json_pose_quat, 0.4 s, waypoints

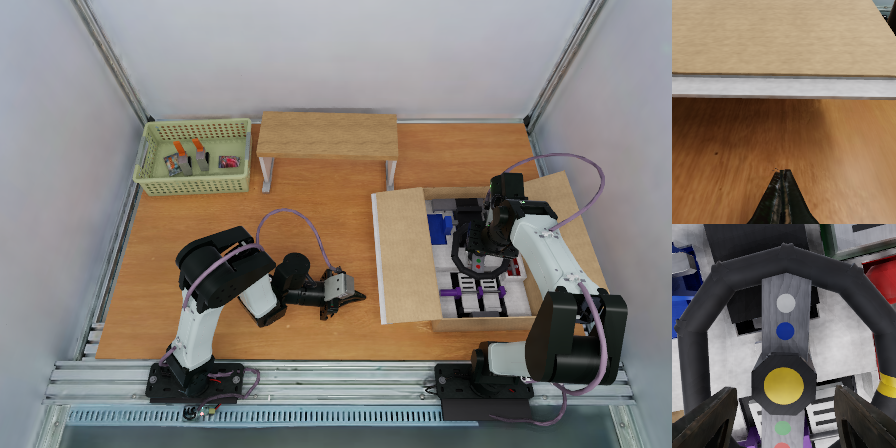R 273 -326 104, 25 -5 -97, -22 -98 -1, 52. L 177 -49 39, 2 -96 -28, -100 -2 1, 0. Camera -167 3 961, 50 0 -86, 0 -100 0
{"right": {"position": [0.273, -0.326, 0.104], "rotation": [0.010, 0.985, -0.109, 0.129], "gripper": 0.052}, "left": {"position": [0.177, -0.049, 0.039], "rotation": [0.421, 0.575, -0.558, 0.425], "gripper": 0.000}}

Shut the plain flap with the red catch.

{"right": {"position": [0.247, -0.359, 0.171], "rotation": [0.026, 0.986, -0.081, 0.144], "gripper": 0.053}}
